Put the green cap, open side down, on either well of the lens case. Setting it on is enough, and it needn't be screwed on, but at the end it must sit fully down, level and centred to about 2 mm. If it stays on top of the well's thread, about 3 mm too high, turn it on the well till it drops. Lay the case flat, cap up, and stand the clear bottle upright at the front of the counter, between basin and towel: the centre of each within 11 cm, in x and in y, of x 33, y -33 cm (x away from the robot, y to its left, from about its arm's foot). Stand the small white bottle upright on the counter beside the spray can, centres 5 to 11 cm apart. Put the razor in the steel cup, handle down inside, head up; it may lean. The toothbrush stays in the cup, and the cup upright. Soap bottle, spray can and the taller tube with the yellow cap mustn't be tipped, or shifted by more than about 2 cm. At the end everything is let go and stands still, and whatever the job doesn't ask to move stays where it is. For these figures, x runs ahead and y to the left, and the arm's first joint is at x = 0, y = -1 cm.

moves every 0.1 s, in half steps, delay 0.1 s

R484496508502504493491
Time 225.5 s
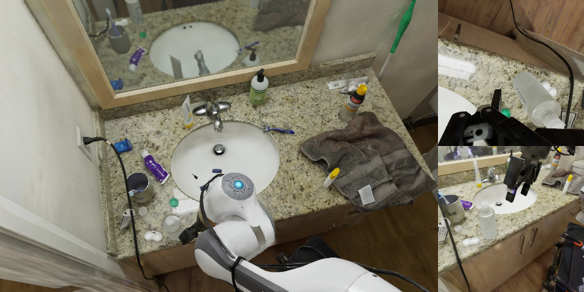C563 R482751302472596493422473443088e578647225

R468490517502508489491
R430482535505516474476
R400476553506524461483
R385472563504526455475
R378472568502526454485
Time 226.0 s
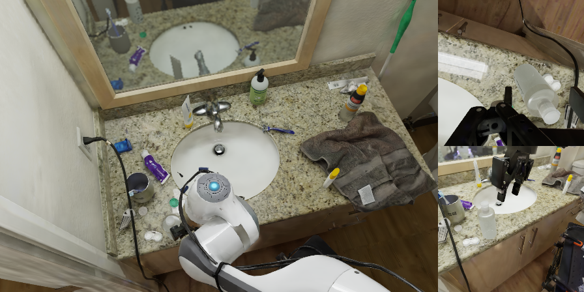C563 R474748305482598499416484448064e570646229

R406496562498520467490
R435518553497516475500
R468522538497510486500
R488514526498508490500
R498498516500504494500
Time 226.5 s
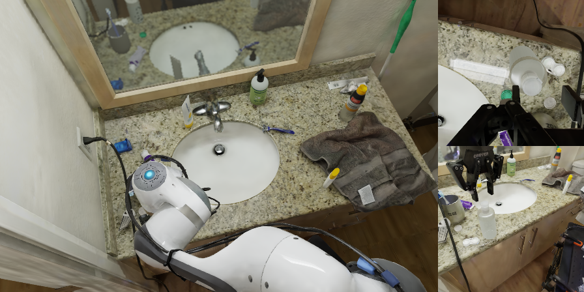C563 R460749312498600500410498456051e553646242

R502488510500504496500
R502484506
R504486505
R502490506
R501494504
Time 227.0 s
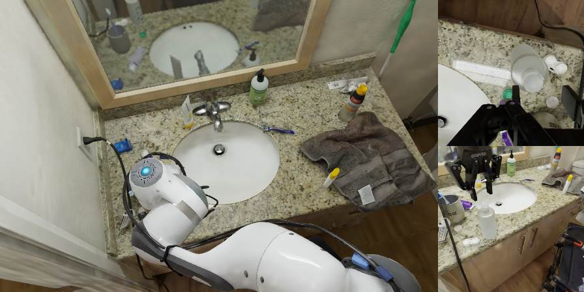C563 R460749313499600499410499457051e552646244

hold
hold
hold
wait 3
R502524499
R502546499
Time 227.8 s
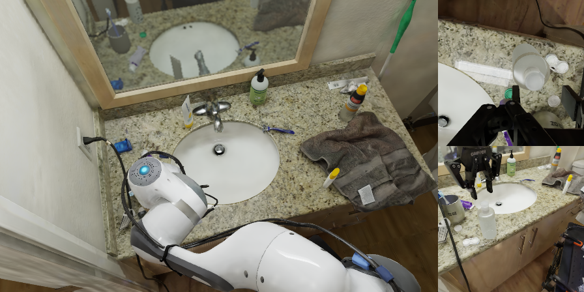C563 R460748313500600499409500458051e551646244

R502560499
R500568500
R500562500
R500552500
R500538500
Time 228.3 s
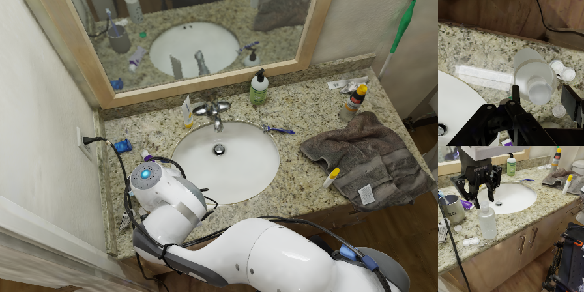C563 R460756313502600498409501458051e549647247

R500528500506500504500
R500518500506500504500
R500510500506500504500
R500506500504500505460
R500506500504500505460
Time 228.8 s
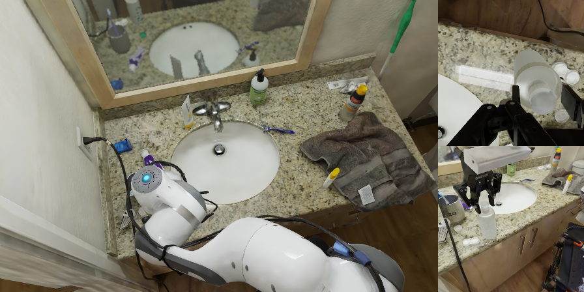C563 R460761313502600498409501458051e547647248

R500506500504500505460
R500506500504500505466
R502504499503500503476
R503504497503500503478
R503504497501500502479
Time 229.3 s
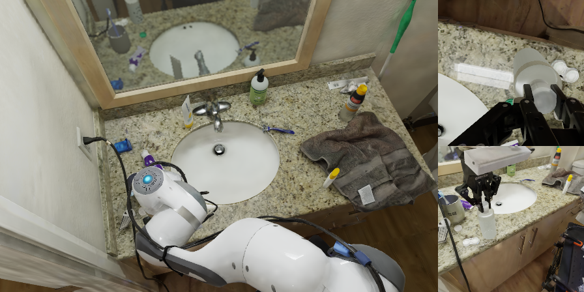C563 R460761313501600499409500458026e547647248

R503504497500500500479
R503504497
R503504497
R503504497
R503504497
R503504497
R503504497
R503504497
R506474500
R511444502499502498490
R546432530499510498490
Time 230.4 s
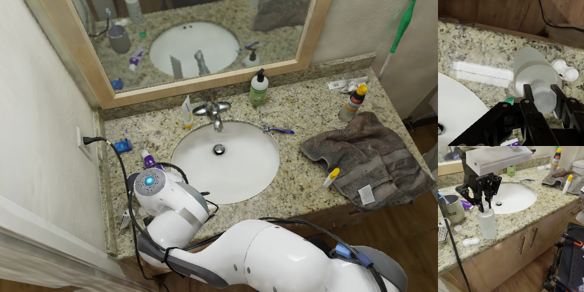C563 R460761313500600500409500458026e548647247

R575418561500518500490
R608420591501526502490
R631430606501528504490
R643446606501528504490
R650456601501528504490
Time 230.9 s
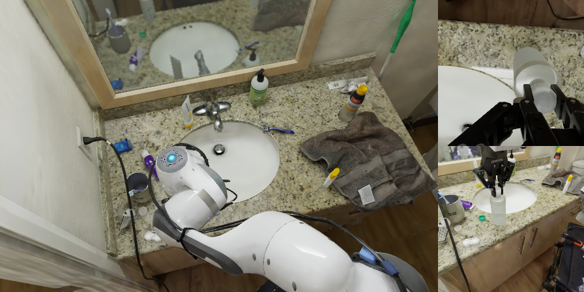C563 R473756323502600499405501469026e553646246

R653460591501526502490
R655460586501526502490
R657460581503526501490
R660458578503526501490
R662458575503526501490
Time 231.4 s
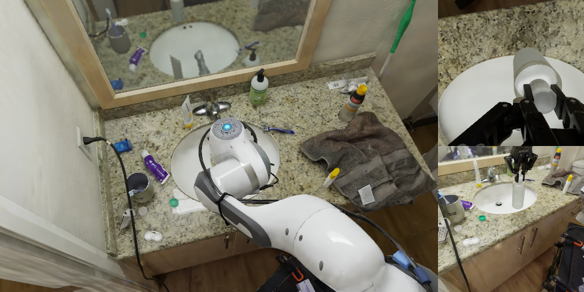C563 R506755342501600498400501492026e559645245

R662458575503526503490
R662456575503526503490
R660456578503526501490
R659454585503524501490
R657454592503524501490
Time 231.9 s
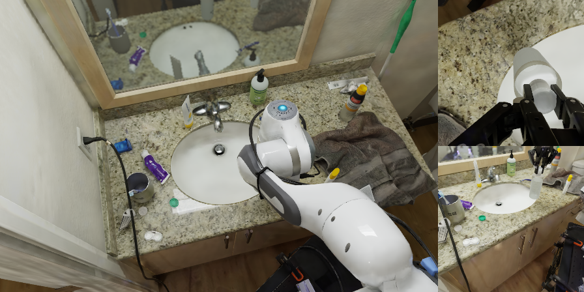C563 R538754354500600498401500513026e564645246

R658460598502524499490
R657468603502524499490
R635484596500520500490
R613496587500518500490
R572510571501510502490
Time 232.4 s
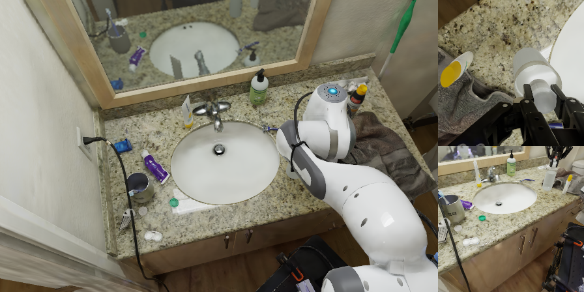C563 R567754366501600500405501531026e565647253

R540520560501506502490
R516518547
R504512539504498505490
R501500532506498504490
R500496523507498506490
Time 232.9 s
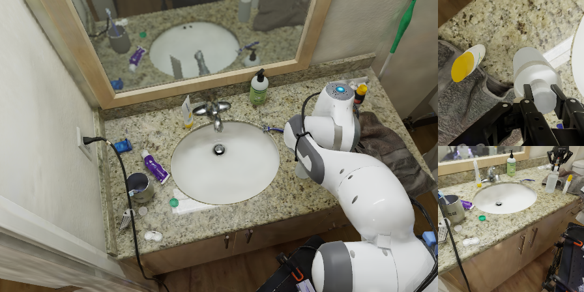C563 R575761370502600497407503535026e563649261

R500500517506498504490
R499504513506496504490
R499504513506496504490
R499504513506496504490
R499504513506498504526
R499504513506498504526
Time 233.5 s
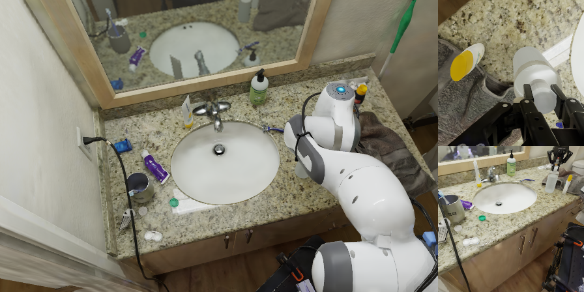C563 R575761370502600498407503535026e563649261

R499504513504498505526
R499500515504498505517
R501490519503496503509
R504486516
R503486514
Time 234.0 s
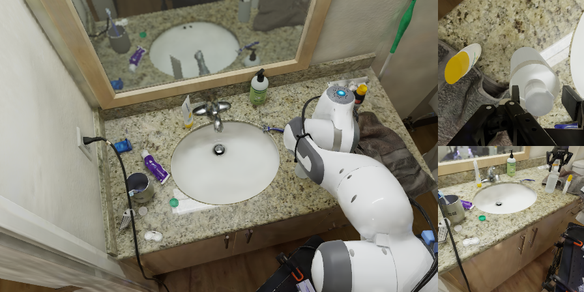C563 R574763370501600499406501535052e563649262

R502488510
R500492506
hold
hold
R500502496
